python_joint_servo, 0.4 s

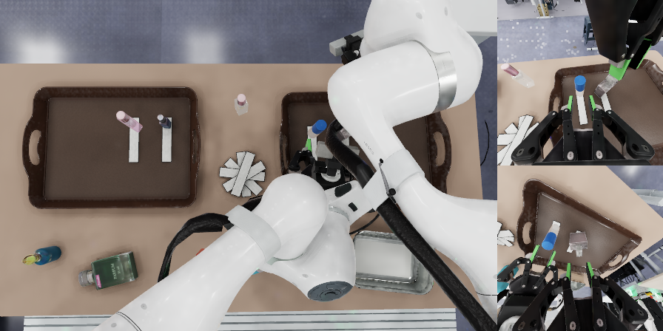R joints 16 38 1 -63 -4 82 -7, 627 -240 141, -25 -11 -96, 42 -91 0, 38. L joints -36 36 -16 -91 80 142 -99, 585 -160 79, 76 -8 -64, -11 -99 -1, 38. Camera 465 13 854, 10 -3 -99, 0 -100 3
right.servo_j([0.283, 0.669, 0.017, -1.094, -0.078, 1.439, -0.130])
right.gripper.move(0.038)
left.servo_j([-0.625, 0.631, -0.288, -1.586, 1.392, 2.480, -1.736])
left.gripper.move(0.038)

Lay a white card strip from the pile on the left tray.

right.servo_j([0.283, 0.669, 0.017, -1.095, -0.076, 1.439, -0.129])
left.servo_j([-0.433, 0.517, -0.377, -1.744, 1.125, 2.609, -1.391])
